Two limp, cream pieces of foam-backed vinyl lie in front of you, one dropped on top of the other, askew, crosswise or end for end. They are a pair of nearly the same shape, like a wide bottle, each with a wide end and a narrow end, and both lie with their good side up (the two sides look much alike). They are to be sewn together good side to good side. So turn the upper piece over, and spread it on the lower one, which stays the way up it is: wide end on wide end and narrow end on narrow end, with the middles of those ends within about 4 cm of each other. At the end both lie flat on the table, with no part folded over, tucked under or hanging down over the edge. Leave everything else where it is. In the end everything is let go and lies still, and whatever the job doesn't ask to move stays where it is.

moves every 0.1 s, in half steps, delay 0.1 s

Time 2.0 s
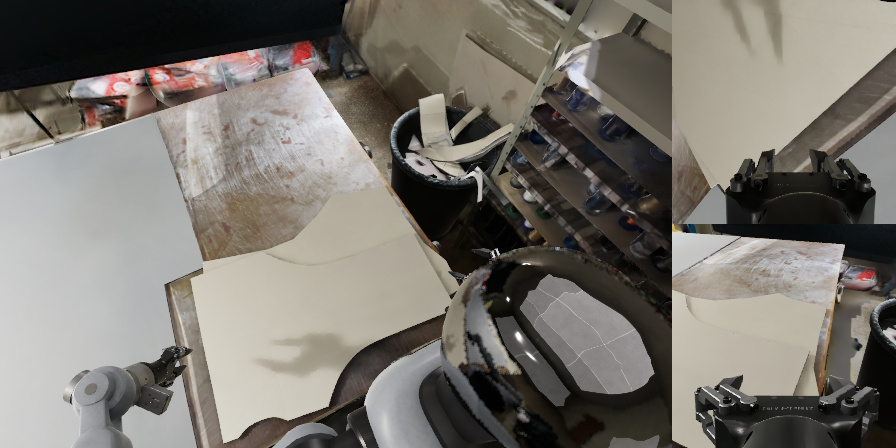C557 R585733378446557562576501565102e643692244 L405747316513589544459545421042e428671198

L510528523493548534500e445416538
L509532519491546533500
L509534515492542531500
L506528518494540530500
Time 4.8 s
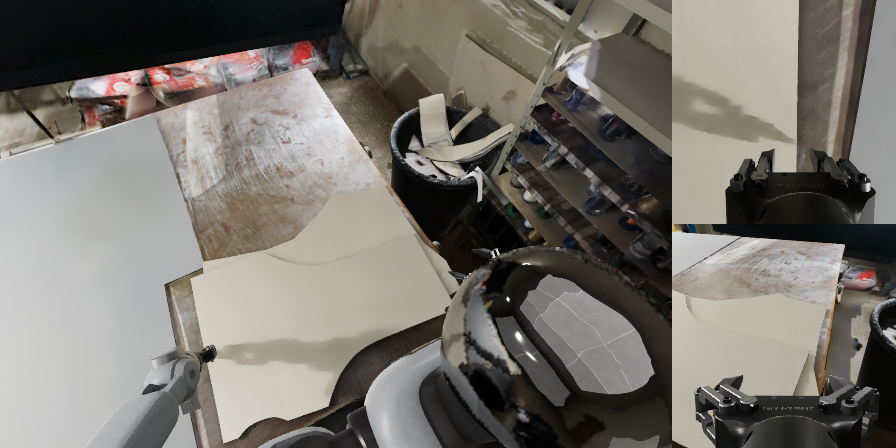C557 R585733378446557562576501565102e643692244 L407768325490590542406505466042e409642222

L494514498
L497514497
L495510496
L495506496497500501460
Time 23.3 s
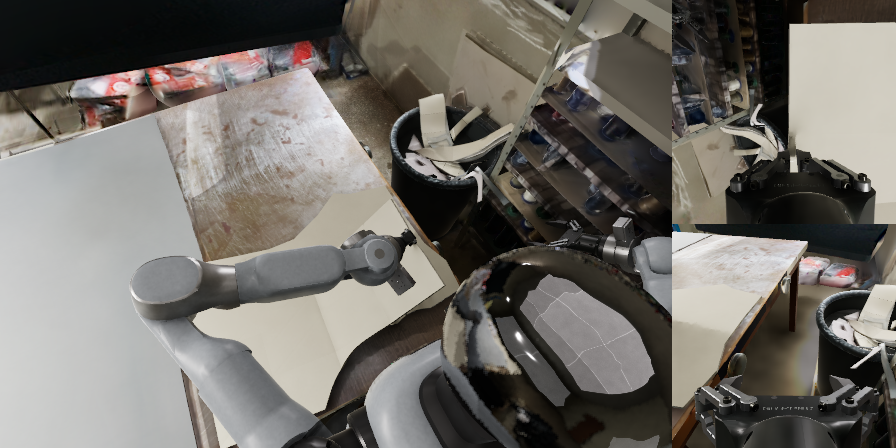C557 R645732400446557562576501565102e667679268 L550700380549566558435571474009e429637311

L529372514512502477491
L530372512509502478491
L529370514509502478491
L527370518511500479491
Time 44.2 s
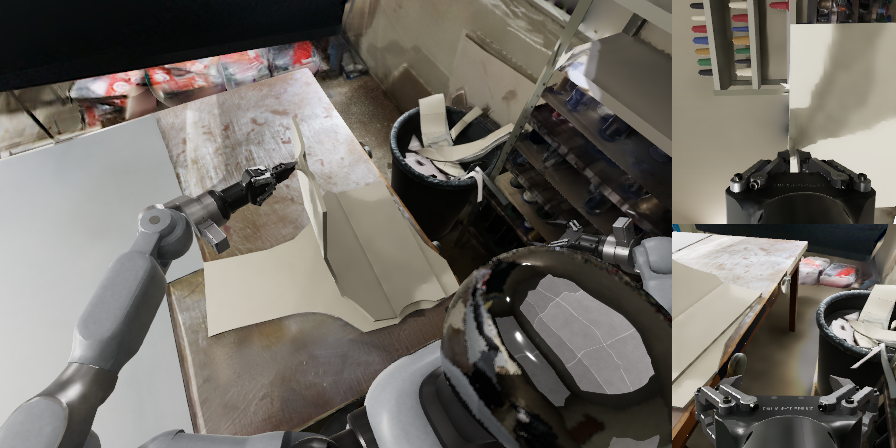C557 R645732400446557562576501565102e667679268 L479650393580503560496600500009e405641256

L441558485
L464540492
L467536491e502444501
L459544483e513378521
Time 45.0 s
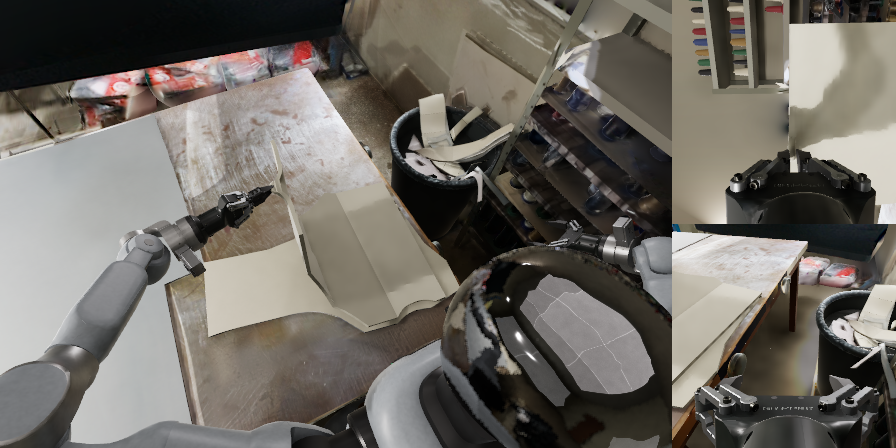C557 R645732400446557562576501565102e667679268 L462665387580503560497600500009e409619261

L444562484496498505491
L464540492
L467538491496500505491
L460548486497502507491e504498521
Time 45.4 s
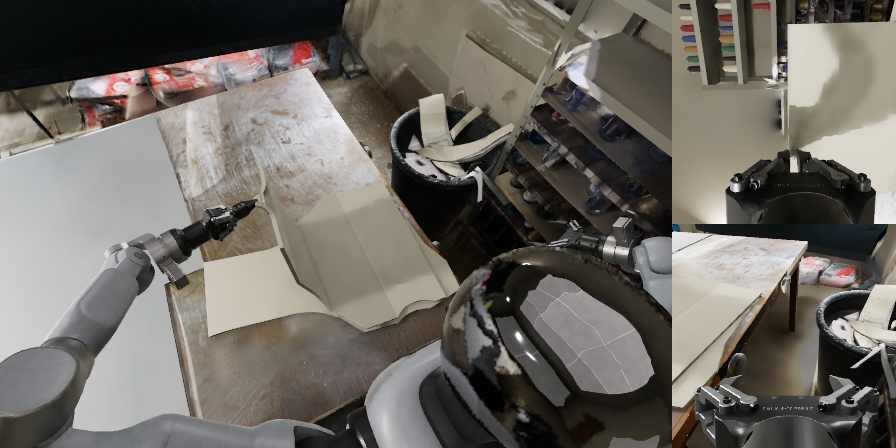C557 R645732400446557562576501565102e667679268 L455672385579505561495600499009e410616264

L447562482494498508491
L463542489496498505491
L465538490498500506491
L458550487496500509491e506498526
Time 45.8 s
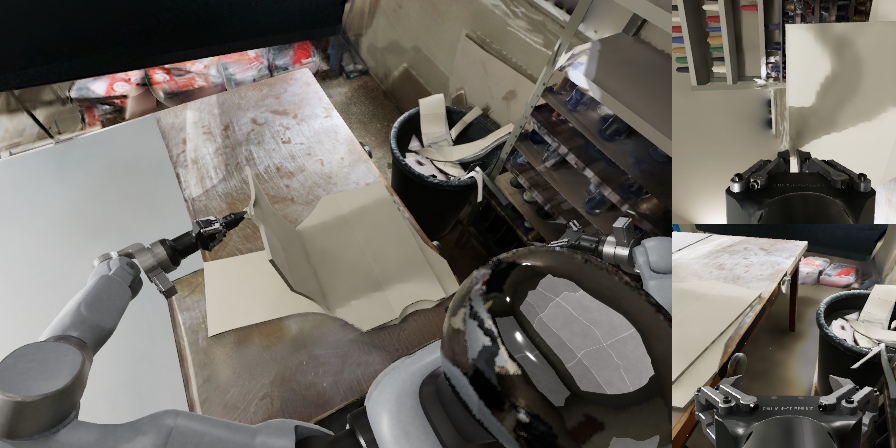C557 R645732400446557562576501565102e667679268 L447681382579509560491600497009e410617267

L448558485494498510491e508500529
L466540488494500508491
L466542488496500509491
L460554486495500511491
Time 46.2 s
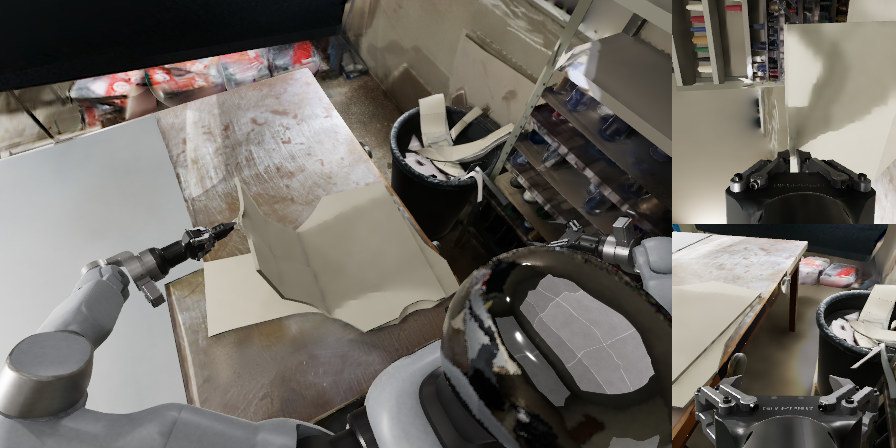C557 R645732400446557562576501565102e667679268 L439689380578515560485599495009e411618271

L452564485493498512491
L470540490494498508491e503506519
L470544490496500509491e504506521
L466556488495502513491
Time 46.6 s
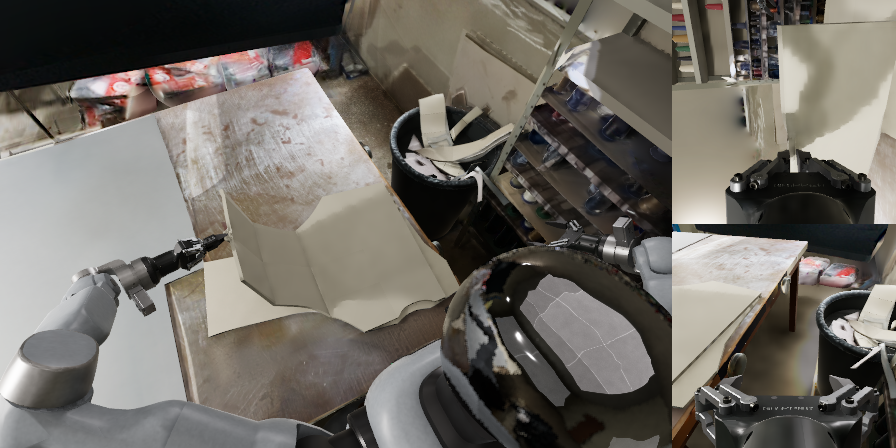C557 R645732400446557562576501565102e667679268 L432698377577521560479598493009e411621273

L453570483491500516491
L471542490496500509491
L473542491496500509491
L469558487494500515491
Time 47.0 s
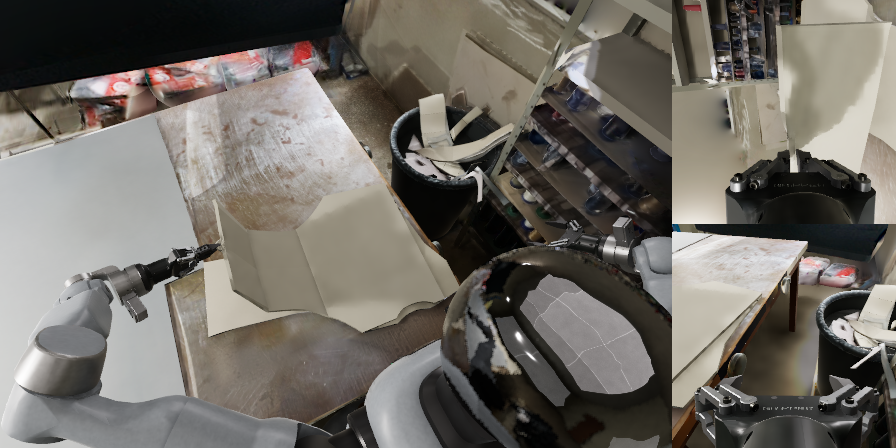C557 R645732400446557562576501565102e667679268 L425707375575528559472596491009e411624276

L461568484493500517491
L476544490494500510491
L476546490494500510491
L470560488494500515491
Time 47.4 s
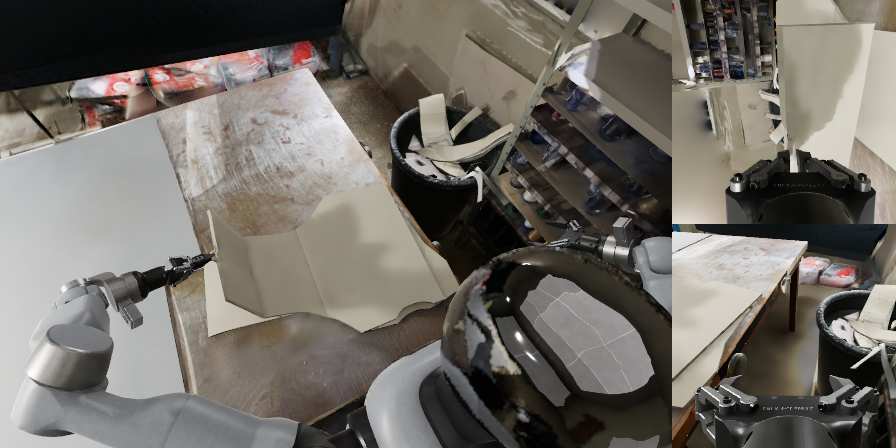C557 R645732400446557562576501565102e667679268 L419717373573536559464593488009e411627278

L464574483492500519491
L479546489494500510491
L480546492494500510491
L472562489494500515491
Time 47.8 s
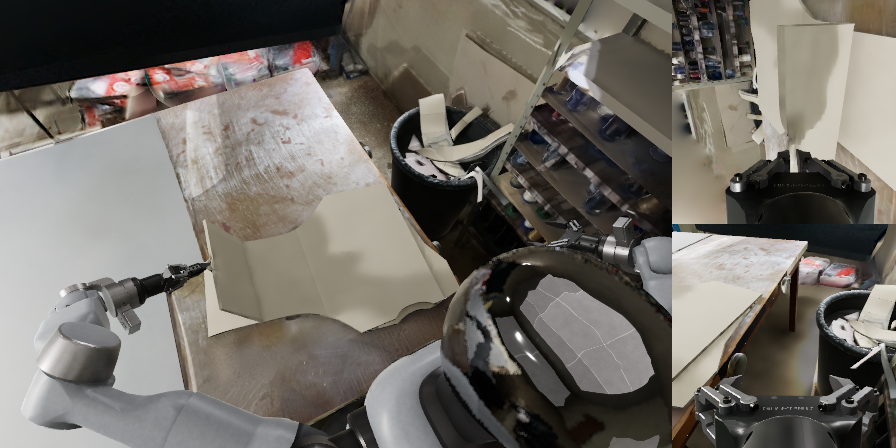C557 R645732400446557562576501565102e667679268 L414727371569544558456589485009e411631280

L471568486493500517491
L480546490494500510491
L485538494494502508491
L485540494494502508491
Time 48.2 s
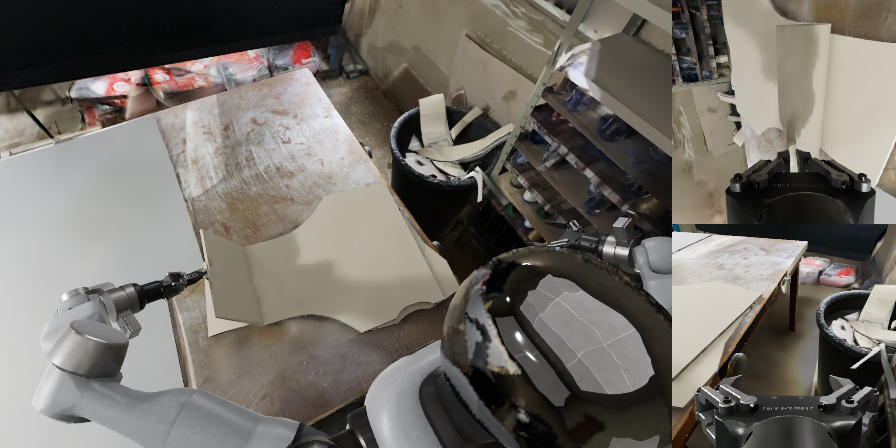C557 R645732400446557562576501565102e667679268 L409737370565551556449584482009e411634282

L489540491494500508491
L493536491494500508491
L497530492496502505491
L501528492496502505491
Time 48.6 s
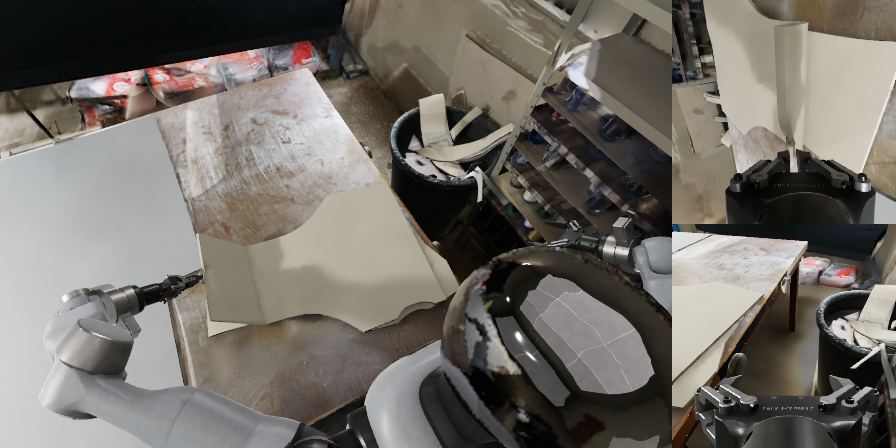C557 R645732400446557562576501565102e667679268 L406742369562556556444581481009e411636283

L499526493496500505491
L500520494
L500520494497502503491
L500520496e508502518
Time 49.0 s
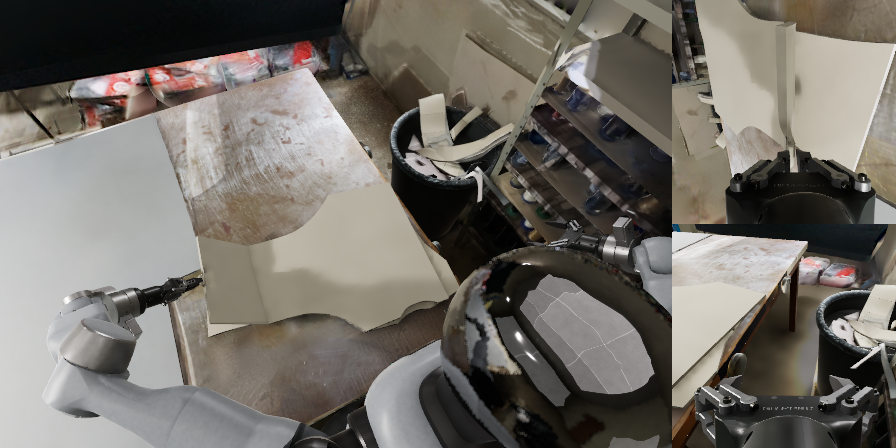C557 R645732400446557562576501565102e667679268 L405745368560557555443580480009e411637284

L500520496e508502518
L499518493497500503491
L499514491
L503508493
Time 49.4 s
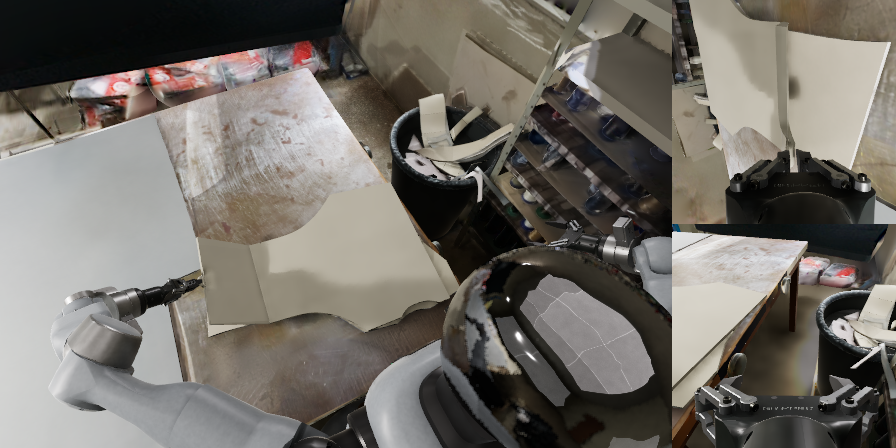C557 R645732400446557562576501565102e667679268 L405747369560558555441579480009e412638286

L502508494
L502508494
L502508494
L502508494
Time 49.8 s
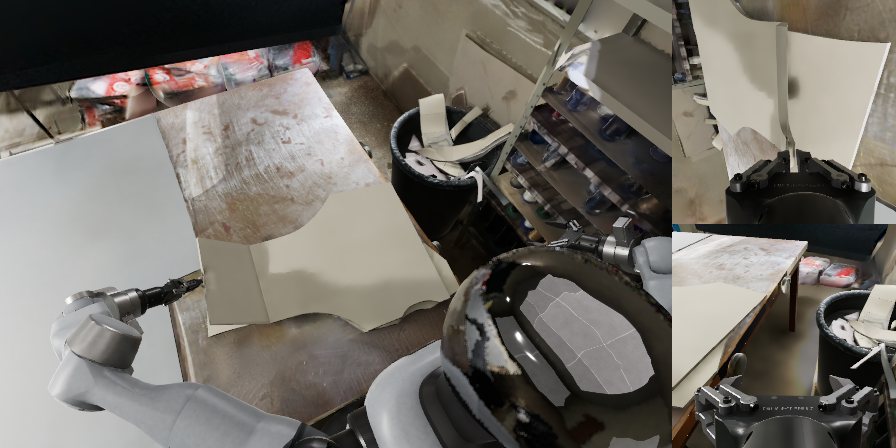C557 R645732400446557562576501565102e667679268 L405747368560559555441578480009e412638286

L502504496
L503504499
hold
hold
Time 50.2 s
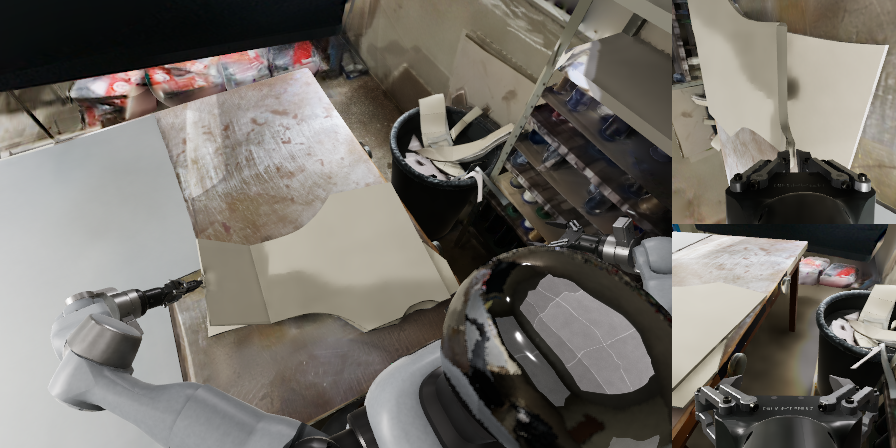C557 R645732400446557562576501565102e667679268 L405747368560559555441578480009e412638286

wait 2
L494512498501498498492
L491520496504498495492
L486520497504496495492
L484512502
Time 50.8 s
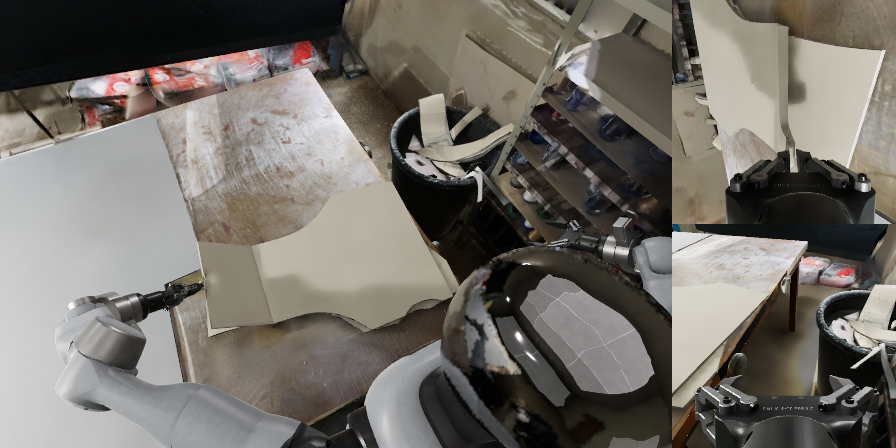C557 R645732400446557562576501565102e667679268 L405751367561557555443580479009e412642286

L487504505504498500492
L489504506505498498492
L489504506505496498492
L489502506
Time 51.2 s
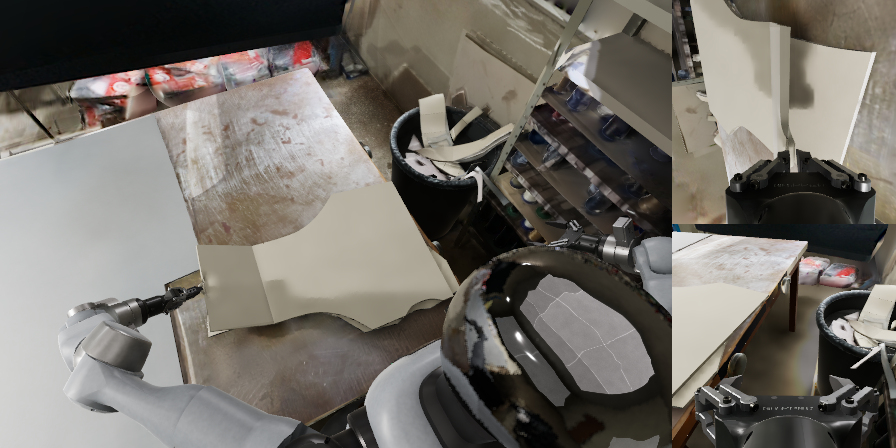C557 R645732400446557562576501565102e667679268 L403754366561555557445581480009e412647286

L490502504504498500492
L490502504504498500492
L490500504
L491496507504498502532
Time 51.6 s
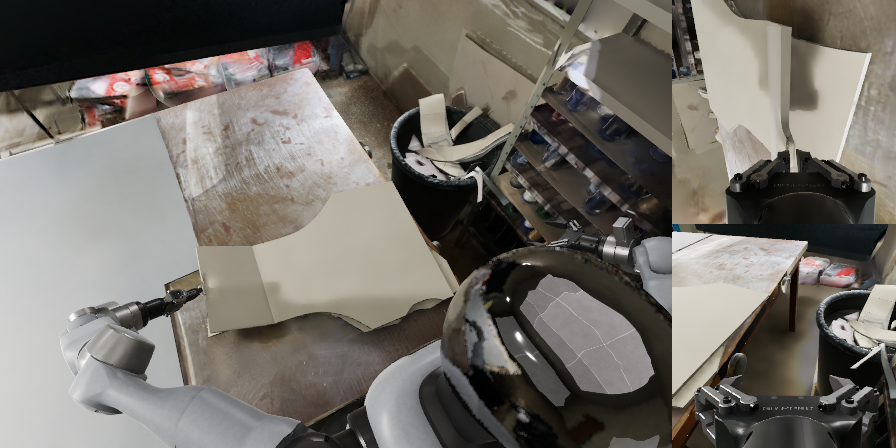C557 R645732400446557562576501565102e667679268 L403756366561554558447582480009e412650286

L493494508504498502532
L493492506503498499526
L496492505503500499508
L494494504
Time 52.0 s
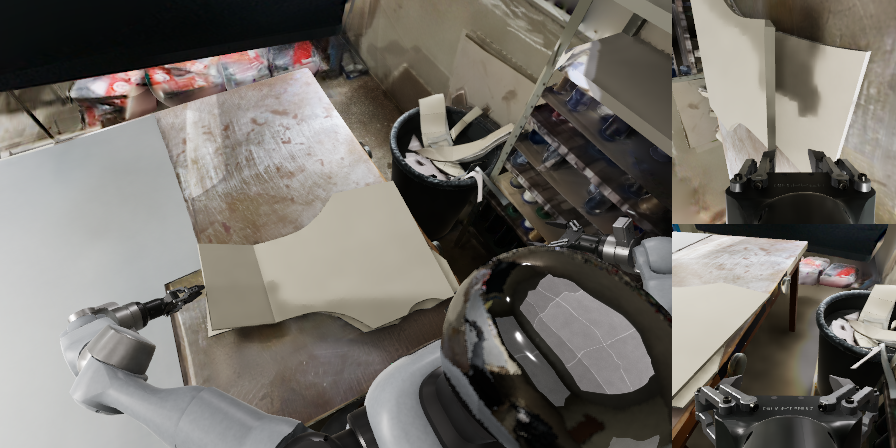C557 R645732400446557562576501565102e667679268 L402756366561553559447582480039e412650286

L494496504
L497496503
hold
hold
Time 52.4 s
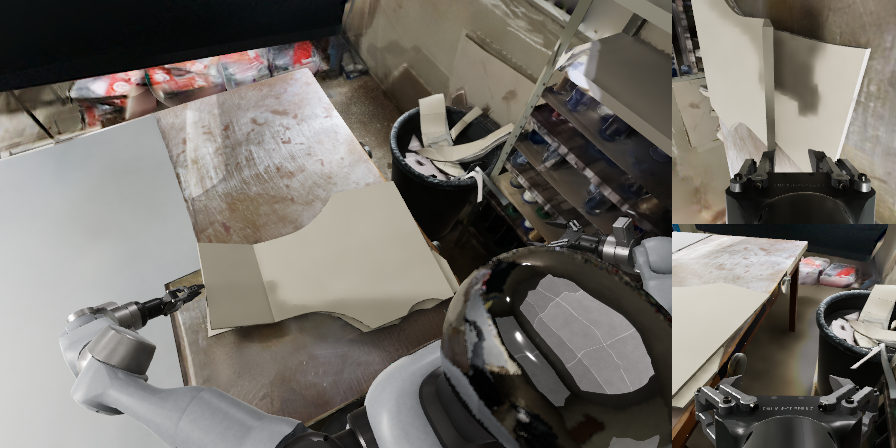C557 R645732400446557562576501565102e667679268 L402755367561553559447582481040e412651286

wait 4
L490522498507490503500
L481544494513480505500
L486562481512476503500
L491562485512476503500
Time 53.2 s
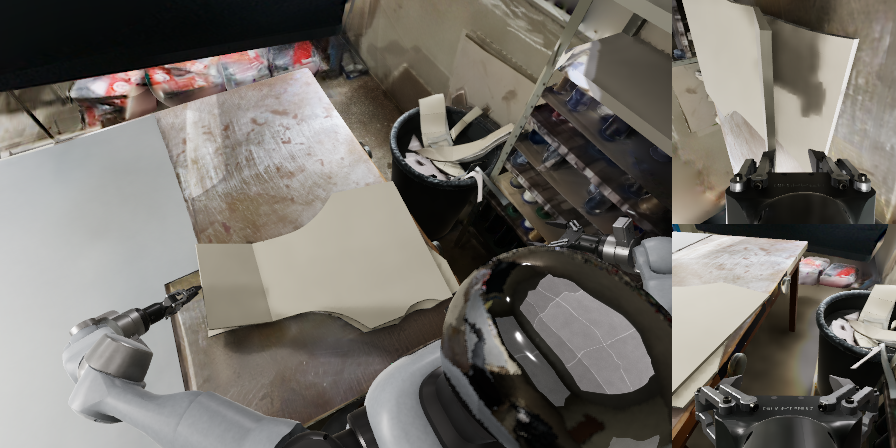C557 R645732400446557562576501565102e667679268 L398760367553550568445582482040e412653283

L481536483506486500500
L466514477
L461476464
L470452451
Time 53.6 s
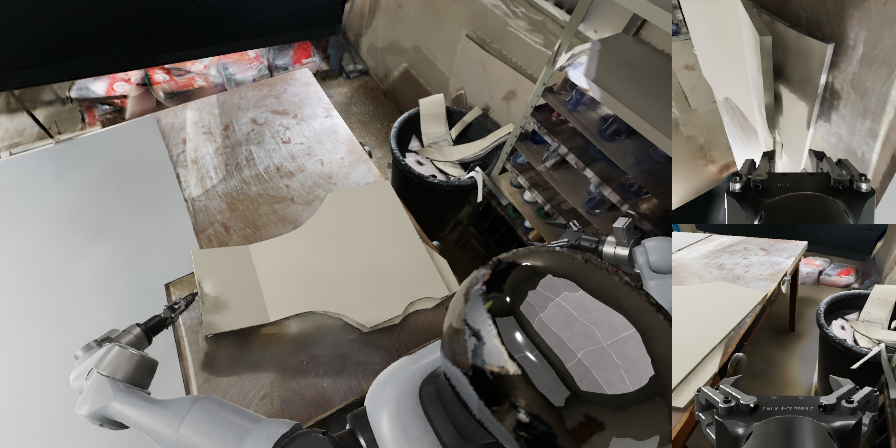C557 R645732400446557562576501565102e667679268 L394763364547546575447583482040e411656281

L484432448
L501428451
L507456473
L506490490
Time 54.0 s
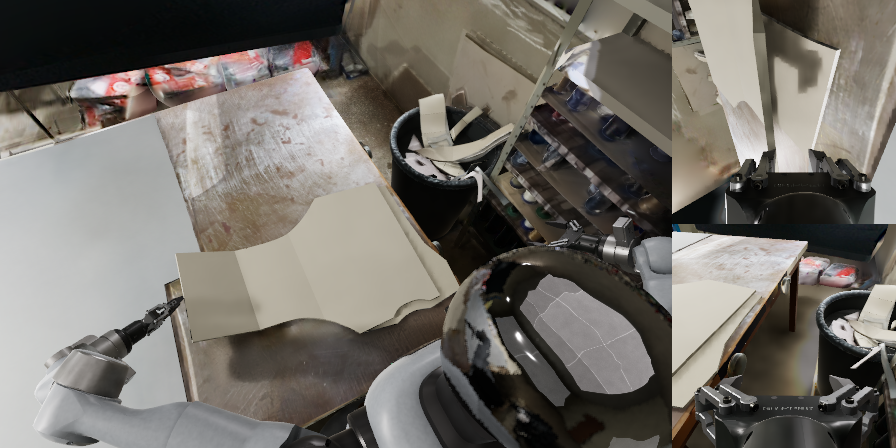C557 R645732400446557562576501565102e667679268 L390750356546548575446582482040e408643276

L509506495
L504504495
L502504494
L502504496
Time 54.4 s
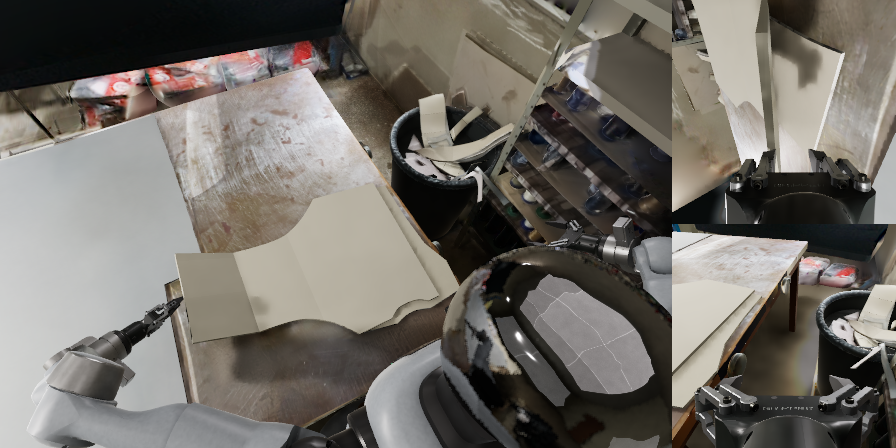C557 R645732400446557562576501565102e667679268 L391750355546547575446582481040e408641275

hold
hold
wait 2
R471506508496502500460
R442510515489506500460
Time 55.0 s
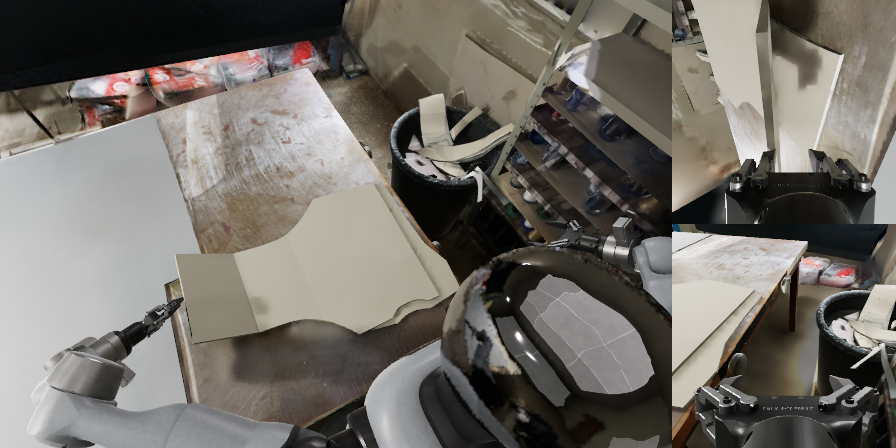C557 R645732400447558562576501565097e667679268 L391750355547548575446582481040e408641275

R446504510494500500460
R446502510496500500468
R439510516491506501480
R434506514491502501491
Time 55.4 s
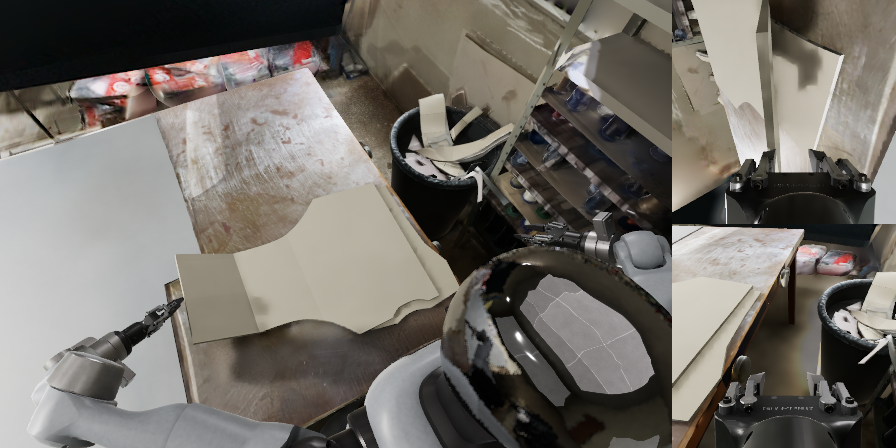C557 R635734403450562560579505561048e667680270 L391750355547548575446582481040e408641275

R434506514491502501500e515484526
R431512515491504501500e519480532
R430516508490500498500
R432518509489502500500
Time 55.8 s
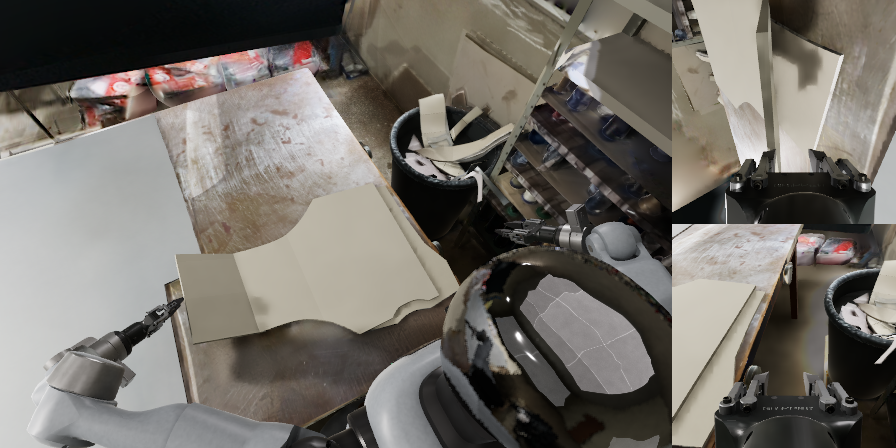C557 R621737407452567557581509558043e670678277 L391750355547548575446582481040e408641275

R429514516489504500500e514490549
R425514515489504500500e518480555
R426518511490502498500
R426520513489502500500
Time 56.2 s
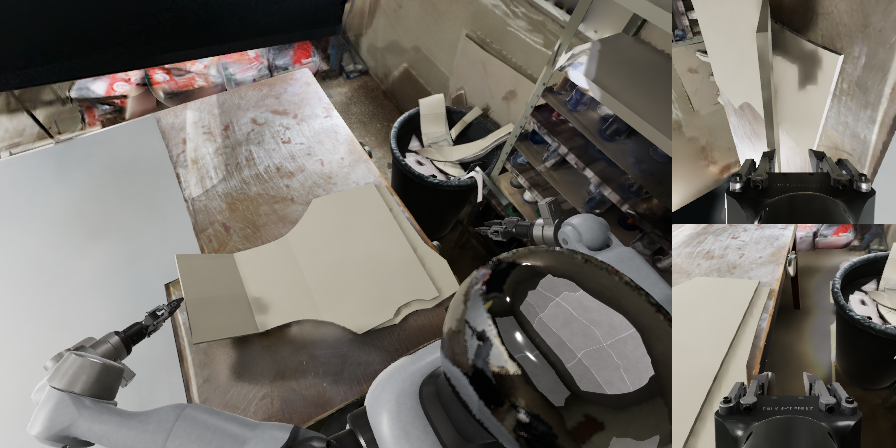C557 R609740410454571554584513554043e672677286 L391750355547548575446582481040e408641275

R427520515489502500500e520458582
R430522512488502497500e514460586
R430524512488502497500
R429522514489502500500
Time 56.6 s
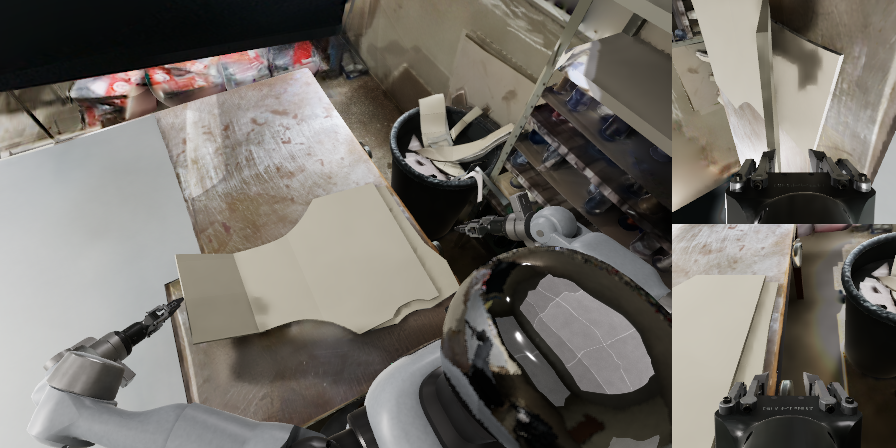C557 R595744413457575550585517549043e675670301 L391750355547548575446582481040e408641275

R458512509494502500500e503458566
R459514511494502500500e503428583
R446526510490502498500
R440528514489504495500
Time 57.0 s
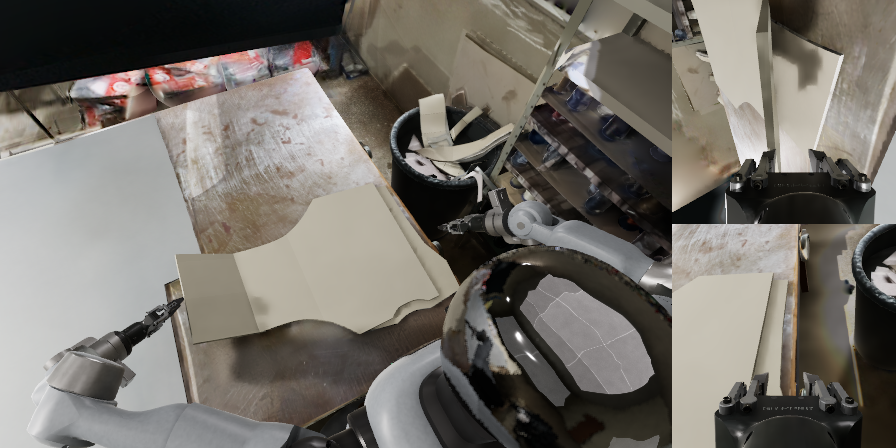C557 R583748416457578546587521545043e674664317 L391750355547548575446582481040e408641275

R468514510495502496500e483502547
R452512513496502500500
R443522518492504499500
R426520517490504504500e453596530
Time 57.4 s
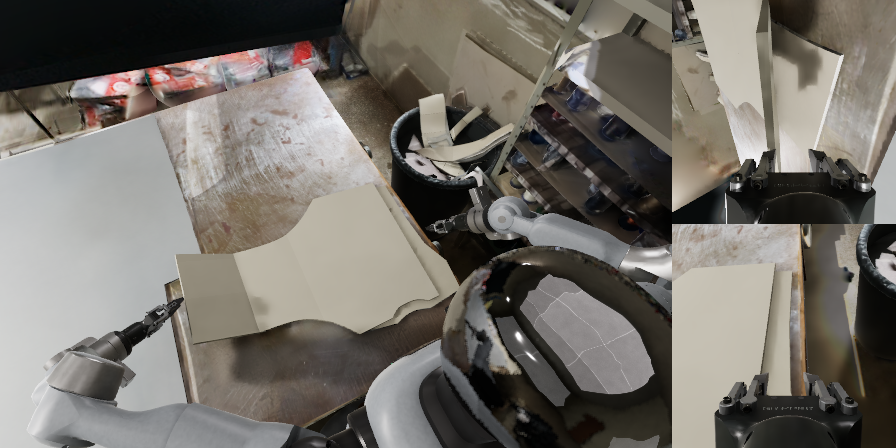C557 R575752418461582542588520542043e670667328 L391750355547548575446582481040e408641275

R450508516494504504500e471534534
R466510514496502500500
R468514510496502500500
R465514505496502500500
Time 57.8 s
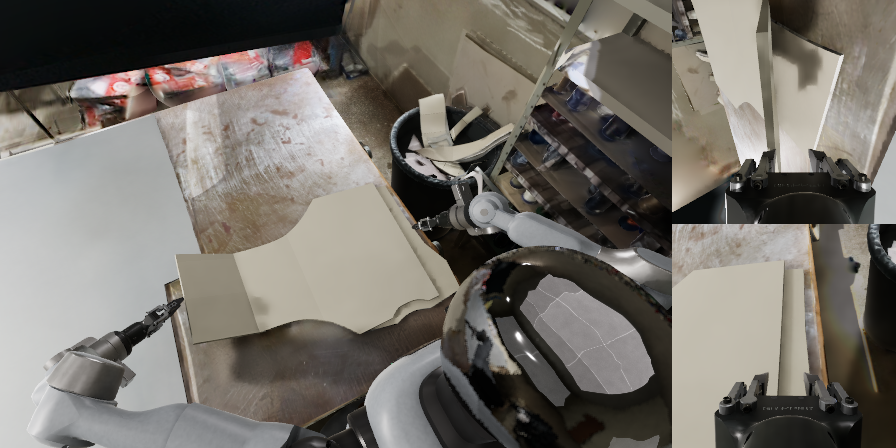C557 R566755421461583540589523539043e663679333 L391750355547548575446582481040e408641275

R472510504496502500500
R477508504
R482508506497502501500e491490522
R486508503e494484526
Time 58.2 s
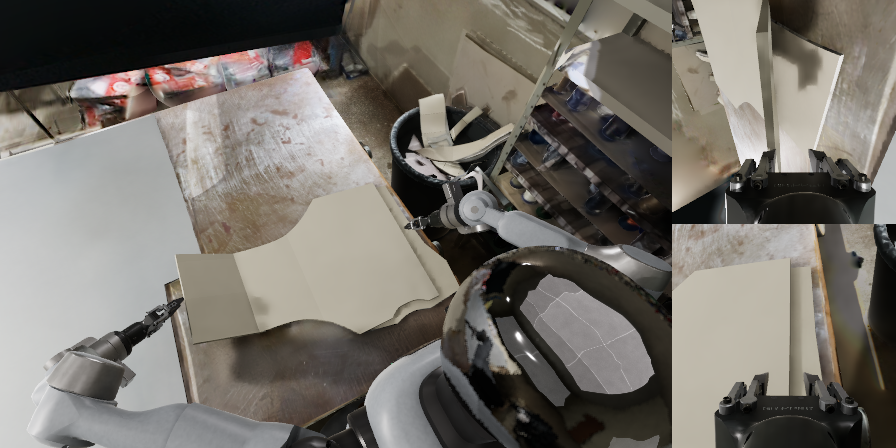C557 R560757422461584538590525537043e660682337 L391750355547548575446582481040e408641275

R491504505
R491504505498500499500
R486506503
R487506501498502499500e495480524
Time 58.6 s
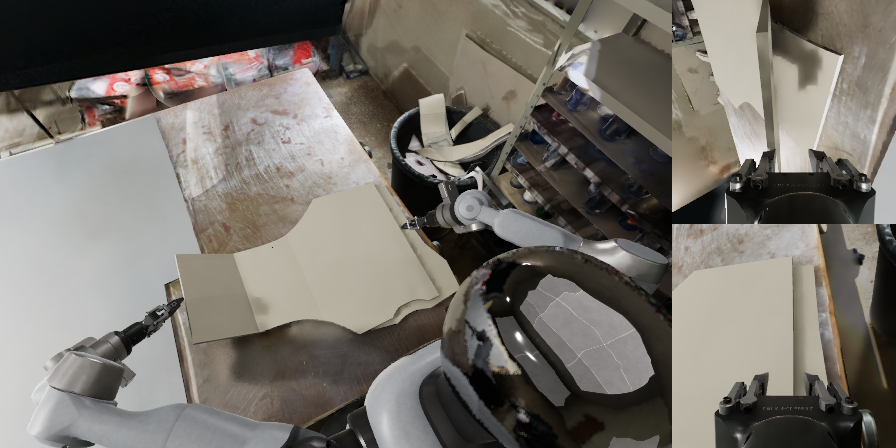C557 R558759422462584537590525536043e659680340 L391750355547548575446582481040e408641275

R492504499e500476522
R503498503
hold
hold
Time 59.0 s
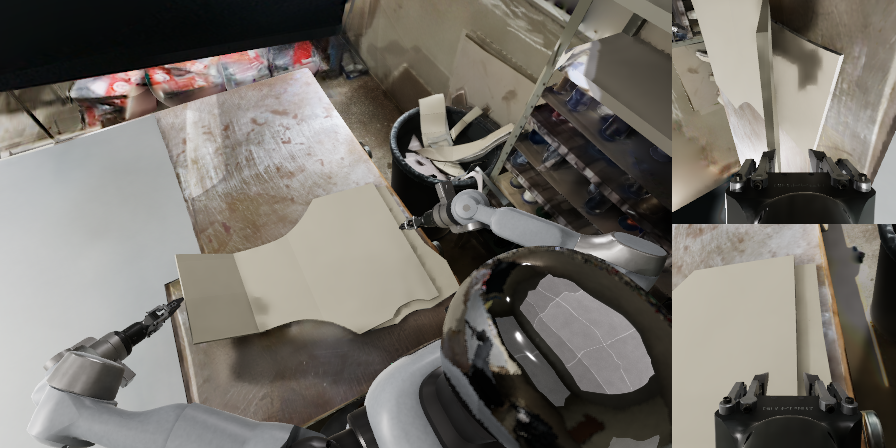C557 R557759422462585537590525535043e658678343 L391750355547548575446582481040e408641275

hold
R500518500
R500532500
R500540494497498501500
R500534494e497488512
R503526497e498482514
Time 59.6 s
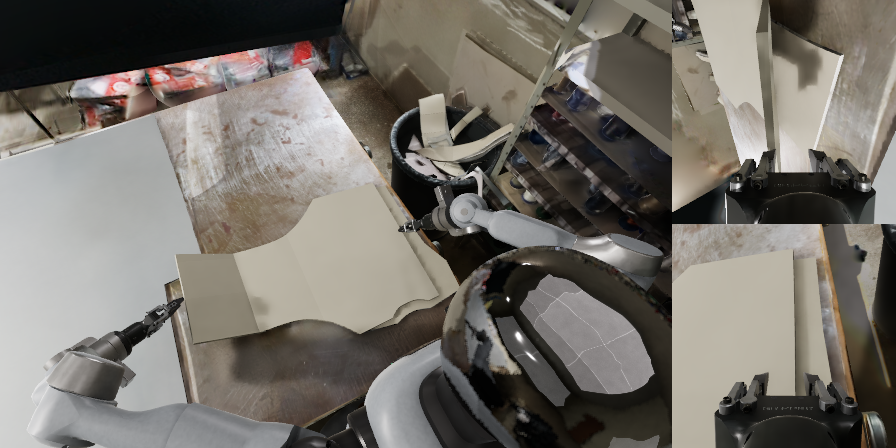C557 R557764422461585536590526536043e657679343 L391750355547548575446582481040e408641275

R504518500
R502514501
R499512502
R496514498e495490511
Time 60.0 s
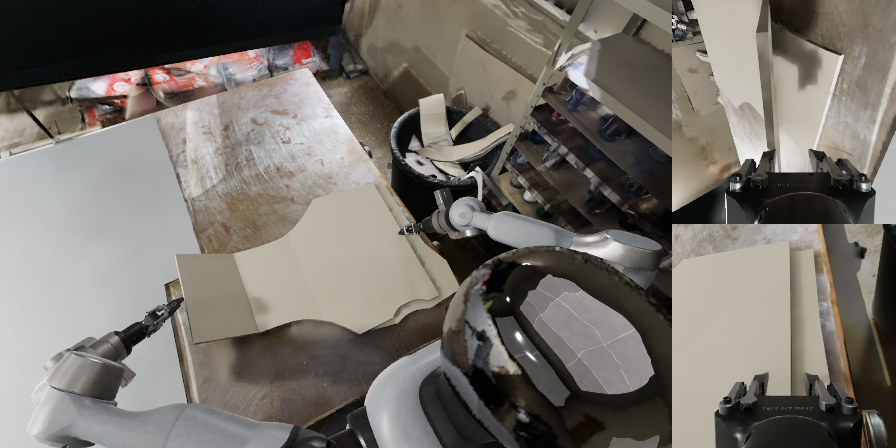C557 R558768422461585536590526536043e657677345 L391750355547548575446582481040e408641275

R497516497e497488514
R503512499
R501506503501500498460
R499502502501500498460
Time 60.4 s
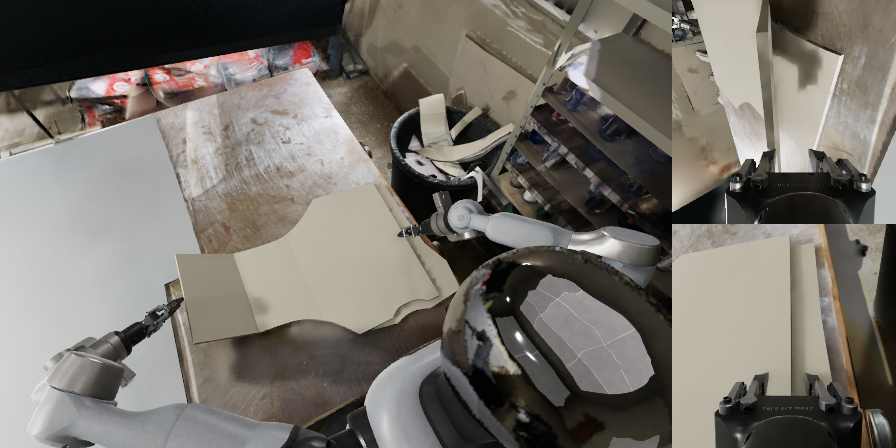C557 R557770422462585536590526536037e657676346 L391750355547548575446582481040e408641275

R496500500500500500469
R498500499500500500489
hold
hold
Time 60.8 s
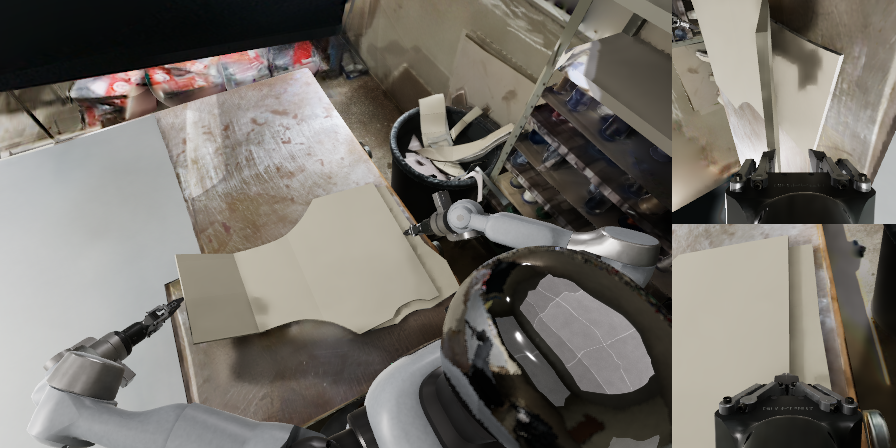C557 R558770422462585536590525535000e656676346 L391750355547548575446582481040e408641275

hold
hold
hold
hold
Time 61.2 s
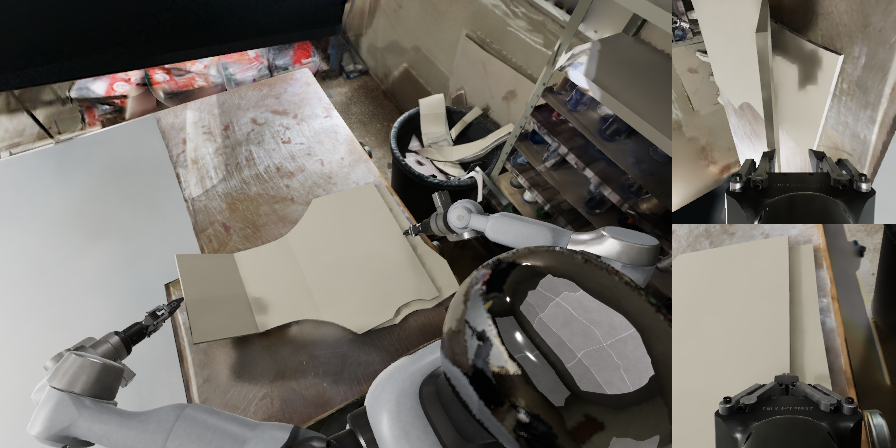C557 R557770422462585536590525536000e656676346 L391750355547548575446582481040e408641275

hold
hold
hold
hold
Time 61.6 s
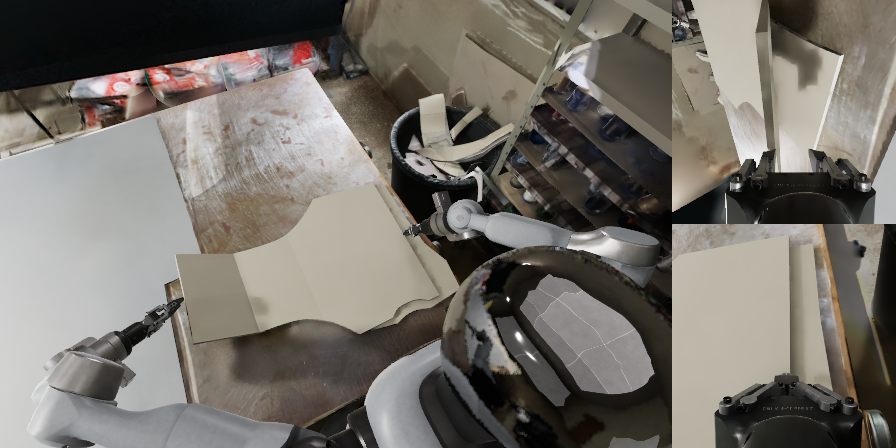C557 R557770422462585536590525536000e656676346 L391750355547548575446582481040e408641275

hold
hold
hold
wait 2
R500500500500500500538
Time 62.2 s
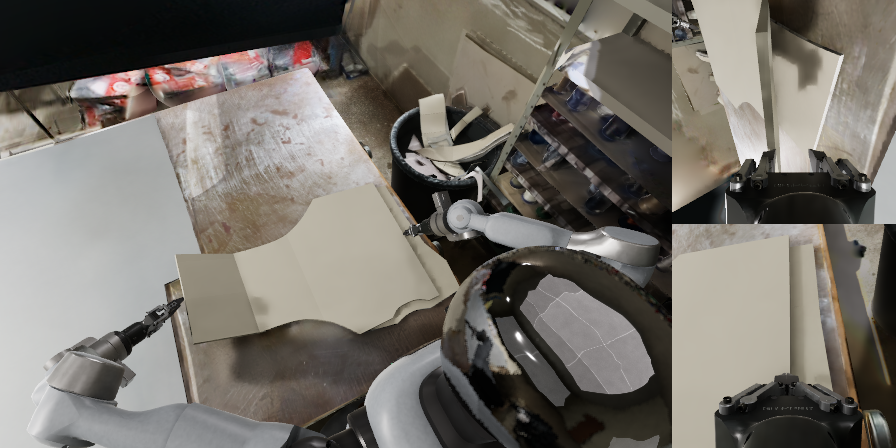C557 R557770422462585536590525536000e656676346 L391750355547548575446582481040e408641275

R500500500500500500538
R500500500500500500529
R500500500500500500511
hold
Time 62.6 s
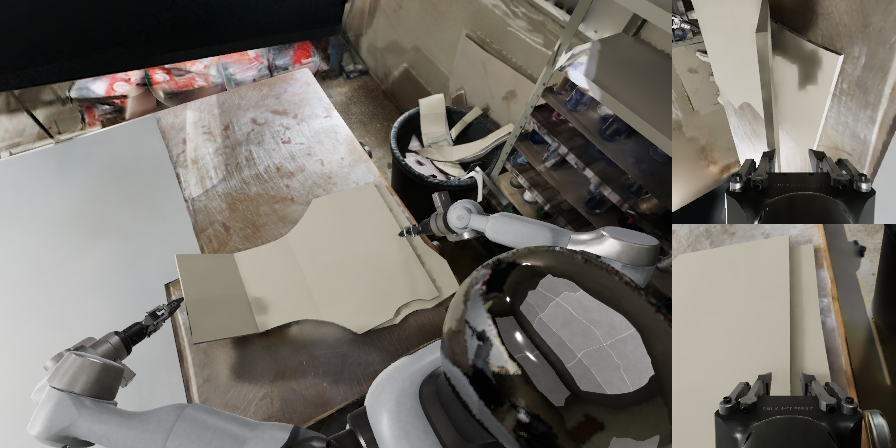C557 R557770422462585536590525536036e656676346 L391750355547548575446582481040e408641275

hold
hold
hold
R500506500
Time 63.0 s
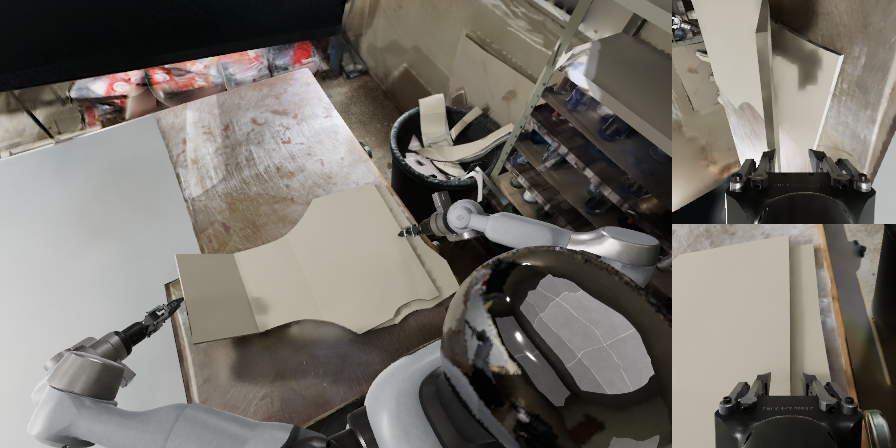C557 R557770422462585536590525536037e656676346 L391750355547548575446582481040e408641275

R498510499499498502500
R501512498
R507512499500500500463
R503508497500500500463e500492504
